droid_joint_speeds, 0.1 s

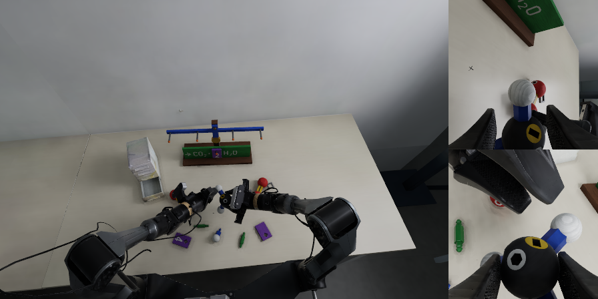R joints 25 97 -30 -60 -38 17, 270 -43 108, 36 76 -54, 93 -31 18, 49. L joints -43 95 -34 12 -23 -86, 288 16 135, 59 -61 -53, 16 -56 81, 43. Camera -87 -25 983, 56 -3 -83, -9 -100 -3

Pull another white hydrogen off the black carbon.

[0.00, 0.00, 0.00, 0.00, 0.00, 0.00, 0.95, 0.00, 0.01, -0.01, 0.00, 0.01, 0.00, 0.56]
